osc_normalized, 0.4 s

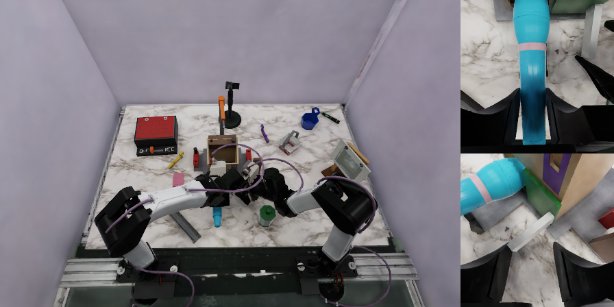R 299 -26 31, 54 72 -44, 80 -60 0, 59. L 233 72 69, 53 1 -85, 3 -100 1, 34. Camera -158 45 954, 56 -2 -83, -2 -100 2

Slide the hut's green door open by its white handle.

[0.000, 0.000, 0.000, 0.000, 0.000, 0.000, -0.32, 0.061, 0.008, -0.030, 0.019, -0.034, -0.004, 1.00]
